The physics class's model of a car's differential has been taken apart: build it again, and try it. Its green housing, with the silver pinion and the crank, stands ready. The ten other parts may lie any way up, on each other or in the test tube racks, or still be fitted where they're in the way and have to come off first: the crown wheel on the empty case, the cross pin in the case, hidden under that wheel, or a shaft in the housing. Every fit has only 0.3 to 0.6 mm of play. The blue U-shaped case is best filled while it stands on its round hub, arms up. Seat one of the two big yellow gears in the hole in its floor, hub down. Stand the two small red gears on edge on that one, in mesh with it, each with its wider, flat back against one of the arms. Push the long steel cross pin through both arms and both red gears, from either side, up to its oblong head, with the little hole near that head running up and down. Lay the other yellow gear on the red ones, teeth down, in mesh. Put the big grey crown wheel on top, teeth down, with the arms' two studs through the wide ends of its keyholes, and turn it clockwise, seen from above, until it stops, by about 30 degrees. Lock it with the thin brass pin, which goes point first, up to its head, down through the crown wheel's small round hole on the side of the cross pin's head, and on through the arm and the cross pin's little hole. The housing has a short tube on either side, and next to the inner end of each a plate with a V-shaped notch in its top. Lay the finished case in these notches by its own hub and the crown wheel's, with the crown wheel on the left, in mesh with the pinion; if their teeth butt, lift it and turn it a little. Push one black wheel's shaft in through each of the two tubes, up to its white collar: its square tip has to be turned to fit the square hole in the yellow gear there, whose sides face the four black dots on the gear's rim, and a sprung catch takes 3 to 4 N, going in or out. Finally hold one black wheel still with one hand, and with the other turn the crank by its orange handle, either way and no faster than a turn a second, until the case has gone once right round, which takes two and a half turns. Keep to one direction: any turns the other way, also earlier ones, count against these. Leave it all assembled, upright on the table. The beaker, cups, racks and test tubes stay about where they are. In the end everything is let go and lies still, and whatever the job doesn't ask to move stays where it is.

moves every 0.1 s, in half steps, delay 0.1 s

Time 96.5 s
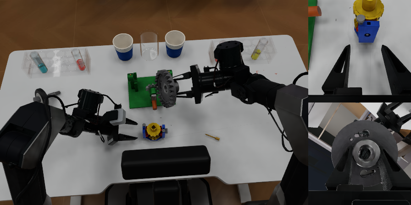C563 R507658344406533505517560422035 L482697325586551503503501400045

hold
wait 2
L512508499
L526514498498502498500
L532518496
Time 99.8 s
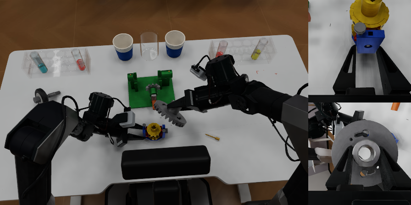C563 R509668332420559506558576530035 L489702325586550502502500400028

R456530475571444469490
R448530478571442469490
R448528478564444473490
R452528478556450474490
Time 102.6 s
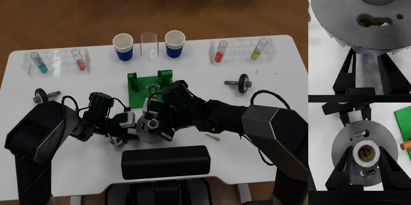C563 R494683325437576515523500597035 L489702325586550502502500400028

R504506504
R504508504
R504508504
R504506502
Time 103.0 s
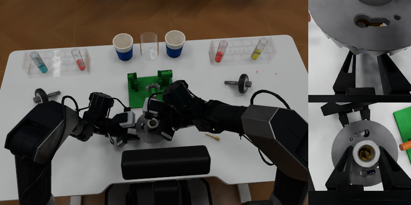C563 R494683325436575515523500597035 L489702325586550502502500400028

R504506502
R504506502
R504506502
R504506502
R504506500
R502506500
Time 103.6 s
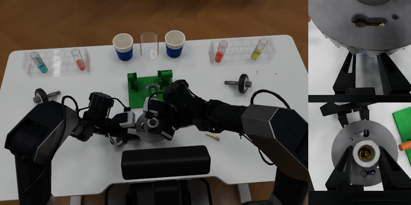C563 R494683326436575515523500597035 L489702325586550502502500400028

R502504500
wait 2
R502502498
R504500498
R504500496498500498490
R504498496
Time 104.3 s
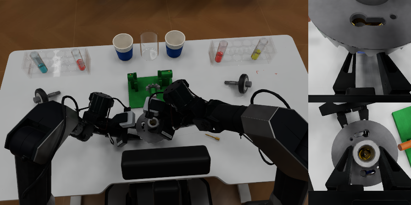C563 R494684326436576515523500597035 L489702325586550502502500400028

R500494498
R500496500
R498496500
R498498500
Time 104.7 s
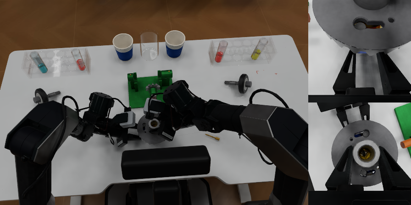C563 R495685325437576514523501597035 L489702325586550502502500400028

R500496500
R500498500
R500500500
R500500500
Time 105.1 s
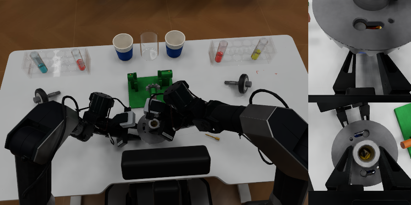C563 R495685325437576515523501597035 L489702325586550502502500400028

R500502500
R500504500
R500508500
R500510500
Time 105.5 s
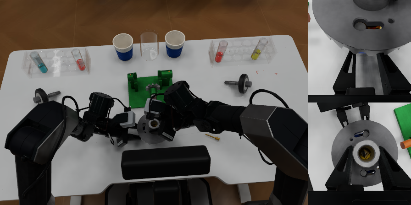C563 R495685325436575515523501597036 L489702325586550502502500400028

R500512498
R500514498
R500516498
R500510498
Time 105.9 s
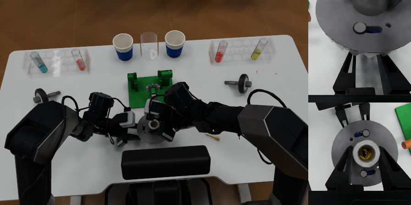C563 R494687326436575515523501597036 L489702325586550502503500400028

R500506498
R500506498
R500506498
R500506498
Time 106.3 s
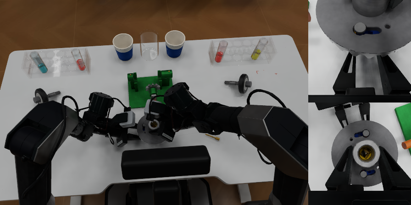C563 R494687326436575515523501597035 L489702325586550502503500400028

R500506498
R500506498
R500506498
R500506498
R500500498498506498490
R498494498498512498490
R498494500498524498490
R498494500500534500490
R500494500502536500490
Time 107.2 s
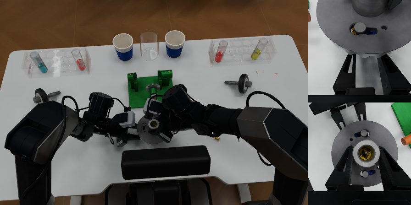C563 R494687326439576522536502593036 L489702325586551502503500400028

R500496498502534500490
R498494498502536500490
R498494498502538502490
R498494498502526502490
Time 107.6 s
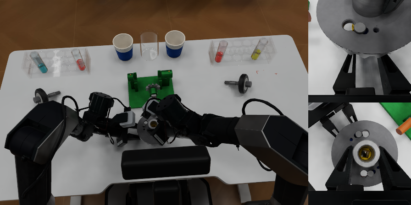C563 R495687326447576537559501581036 L489702325586551502503500400028

R498494496500516502490
R498494498500514502490
R498496498500512500490
R498496498500506500490
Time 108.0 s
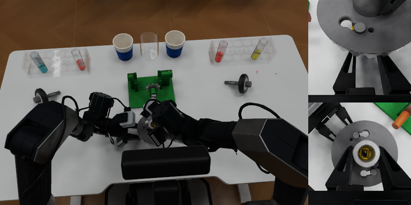C563 R495687326452576544569501573035 L489702325586551502502500400028

R498496500
R498496500
R498496500
R498496500
R500500500500500500490
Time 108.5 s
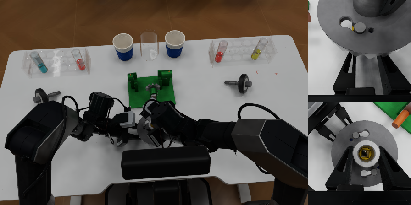C563 R495687326453576544570501572035 L489702325586550502502501400028

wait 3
R500500500500502500490
R500502498
R502502500500508500490
R502500500500512500490
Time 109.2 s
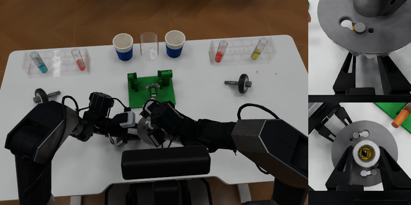C563 R495687326454576545571501571036 L489702325586550502502501400028

R500500500500508500490
hold
hold
hold
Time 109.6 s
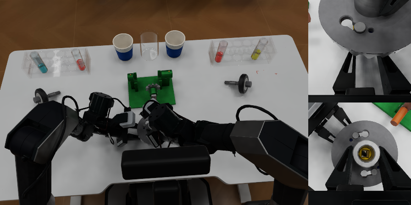C563 R495687326456576547574501568035 L489702325586550502502501400028

R502504500
R504504500500504500490
R502502500500508500490
R502502500500512500490
R502502500500508500490
hold
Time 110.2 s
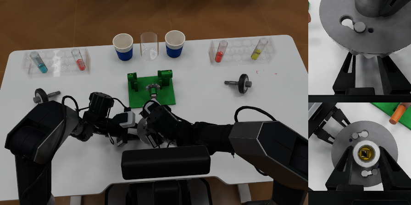C563 R495687326458576549577501564035 L489702325586550502502501400028

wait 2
R500500500
R500500500500502500490
R500500500500508500490
R500500500500510500490
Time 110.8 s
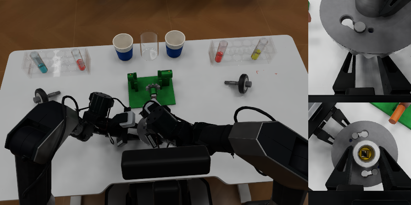C563 R495687326459576550578502562036 L489702325586550502502500400028

hold
hold
hold
hold
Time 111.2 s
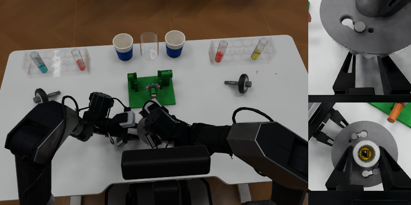C563 R495687326460576552580502559036 L489702325586550502502500400028

R500500500500500500514
R500500500500500500512
R500500500500500498509
R498494500
R498494500
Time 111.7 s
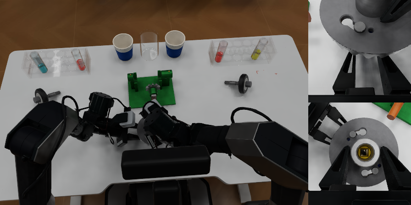C563 R496689326462577551581501559046 L489702325586550502502500400028

R498494500
R498496500
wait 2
R509480489
R518462477
R520438475502500506500
R518428477503498510500
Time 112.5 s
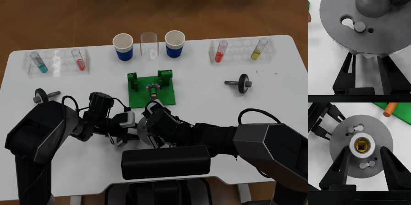C563 R498684324463577551581501558046 L489702325586550502502500400028

R521436490501504512500
R522450498497508514500
R537480511485524519478
R552504522472538526478
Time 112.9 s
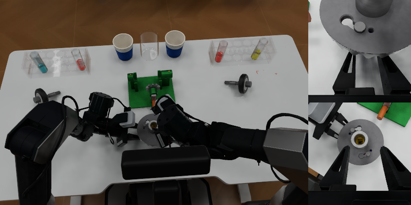C563 R502673322457574552583510554041 L489702325586550502502500400028

R576526530460554531488
R590538531451566534500
R594544527447572536500
R592546523447576536500
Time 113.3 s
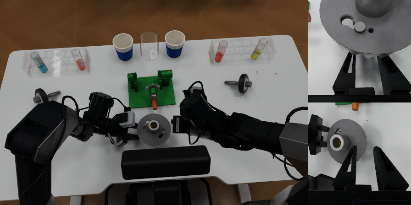C563 R514677326458578546591538518024 L489702325586550502502500400028

R591544513447576534500
R588544505449574536500
R584540498449576536500
R581538494447578534500
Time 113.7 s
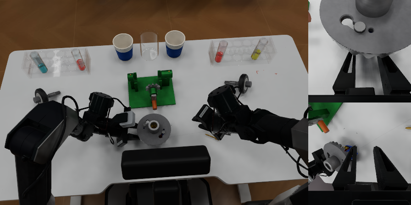C563 R530685328457583536568556453024 L489702325586550502502500400028

R575534488449576536500
R571532483449576536500
R566530477449576534500
R560526475451574534500
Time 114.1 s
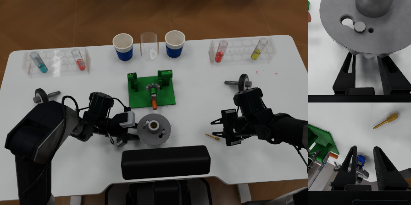C563 R545693326452583528507536407024 L489702325586550502502500400028

R548522476460560531500
R538520481466550525500
R523522488477532514500
R513524491484516505500
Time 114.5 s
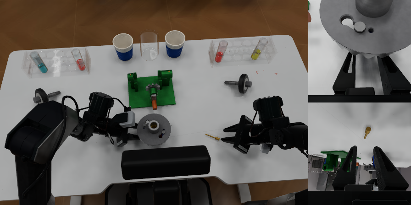C563 R553696322446580526464507407024 L489702325586550502502500400028

R504516494490506503500
R502508496
hold
hold
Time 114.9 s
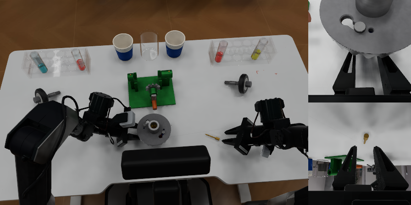C563 R554698321445580525460501408024 L489702325586550502502500400028

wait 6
R490514501500500498500
R480526502
R476532500
R478530500498498498500
